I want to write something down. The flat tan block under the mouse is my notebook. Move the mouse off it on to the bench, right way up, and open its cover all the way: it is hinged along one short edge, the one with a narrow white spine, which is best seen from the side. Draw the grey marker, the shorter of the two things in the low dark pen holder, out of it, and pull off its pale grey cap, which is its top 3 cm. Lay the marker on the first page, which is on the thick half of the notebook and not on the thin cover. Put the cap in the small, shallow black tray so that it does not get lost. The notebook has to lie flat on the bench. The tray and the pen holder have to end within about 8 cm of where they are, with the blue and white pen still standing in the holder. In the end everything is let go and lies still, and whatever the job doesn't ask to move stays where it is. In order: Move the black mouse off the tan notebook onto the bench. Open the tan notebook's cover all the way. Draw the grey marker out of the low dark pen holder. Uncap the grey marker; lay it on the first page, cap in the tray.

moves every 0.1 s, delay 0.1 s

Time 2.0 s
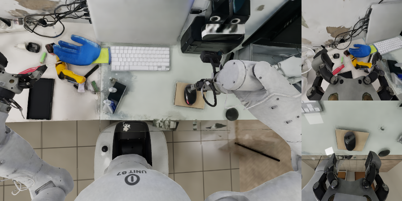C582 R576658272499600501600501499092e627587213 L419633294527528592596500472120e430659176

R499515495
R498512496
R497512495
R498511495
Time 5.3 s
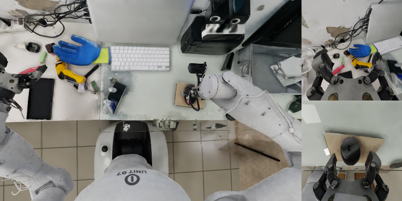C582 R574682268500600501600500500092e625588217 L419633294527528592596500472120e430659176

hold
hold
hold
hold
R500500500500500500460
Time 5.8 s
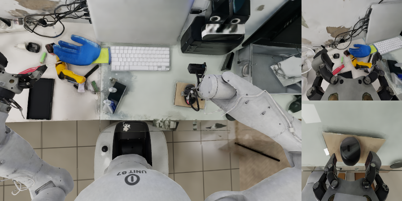C582 R574682268501600500600499500092e624587217 L419633294527528592596500472120e430659176

R500500500500500500460
R500500500500500500460
R500500500500500500460
R500500500500500500460
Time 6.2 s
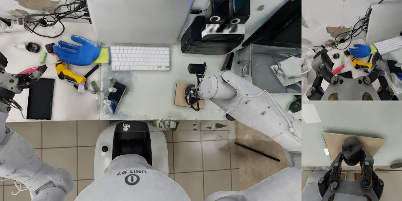C582 R574682268501600500600499500056e624587217 L419633294527528592596500472120e430659176

R500500500500500500460
R500500500500500500460
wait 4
R500495500
R500491501500499500490
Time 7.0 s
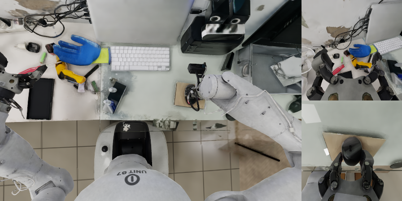C582 R574682268501600500600499500056e624587217 L419633294527528592596500472120e430659176

R499487504501494500490
R499485507501490500490
R498488511500485500490
R499492515500482500490
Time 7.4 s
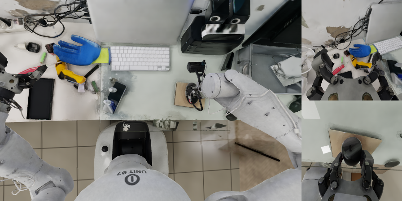C582 R573677269500600501599500512056e624585217 L419633294527528592596500472120e430659176

R499496516500482499490
R499497516501482499490
R498499517500481500490
R498501517500481500490
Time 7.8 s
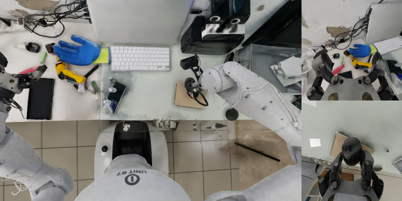C582 R572675276500600501592500539056e620582222 L419633294527528592596500472120e430659176

R498503517500482499490
R498503516500482499490
R498503516500482499490
R498503516500482500490
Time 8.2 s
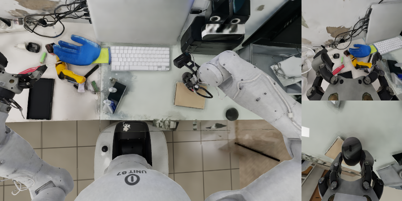C582 R571676283500600501577500564056e616581227 L419633294527528592596500472120e430659176

R497503517500481500490
R497503518500482500490
R496506519500485500490
R497508518500489500490
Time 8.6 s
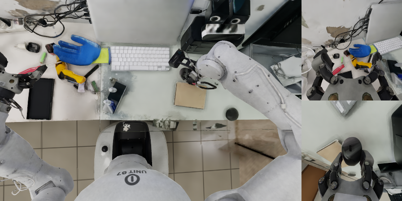C582 R570677290499600501557500582056e611582231 L419633294527528592596500472120e430659176

R497507513500492500490
R498508509500496500490
R498509507500498500490
R499509506
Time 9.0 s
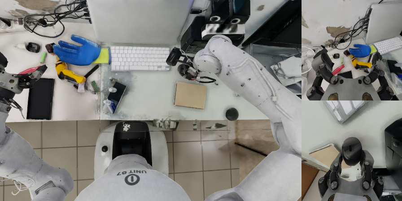C582 R569680295499600500548500588056e607583235 L419633294527528592596500472120e430659176

R499507505500499500490
R499506504
R499505502500499500490e500508501
R499506501e501508500
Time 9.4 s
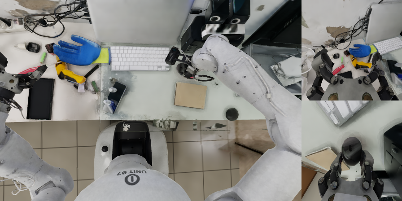C582 R568682297499600501547500588056e605585236 L419633294527528592596500472120e430659176

R499507500
R500506500
R500503501
hold
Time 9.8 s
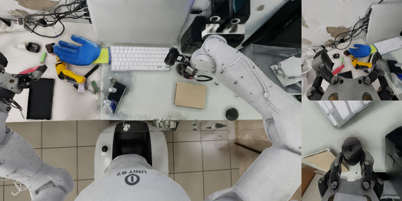C582 R568684297499600500546500589056e605587237 L419633294527528592596500472120e430659176

hold
hold
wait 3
R500500500500500500540 L502500499499500500460
R500500500500500500540 L504501498498501501460
